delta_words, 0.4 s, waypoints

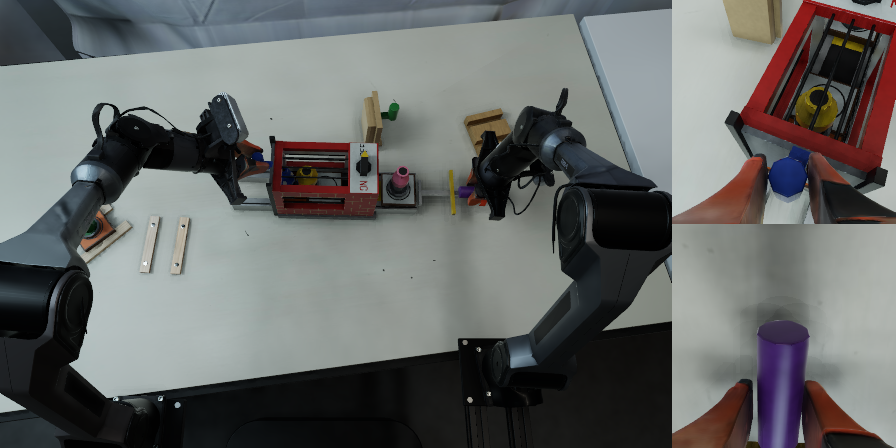R 282 828 357, -14 99 -1, -1 -1 -100, 22. L -115 726 366, 66 70 26, 37 0 -93, 19. Camera 869, 2 94 33, 100 -2 0

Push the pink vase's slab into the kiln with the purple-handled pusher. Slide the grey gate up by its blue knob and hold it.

R right 1 up 6 away 4 tipaway 1 close 11 L right 0 close 14
